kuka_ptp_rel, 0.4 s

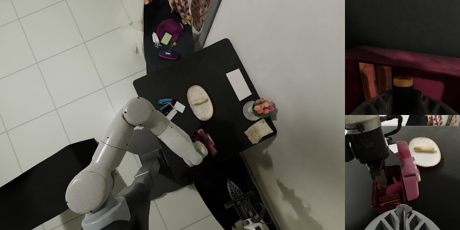R joints -52 -53 65 -80 14 16 84, 455 -98 206, 0 87 -50, 100 0 0, 0. L joints 9 -48 17 -103 25 -7 -60, 404 90 51, 17 -9 -98, -23 97 -13, 18. Camera 316 275 940, 4 6 -100, 91 -42 1

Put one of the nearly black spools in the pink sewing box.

L: PTP_REL {A1 1.21, A2 -0.94, A3 0.53, A4 1.72, A5 0.96, A6 0.04, A7 1.29}
L: GRIP(0.0)
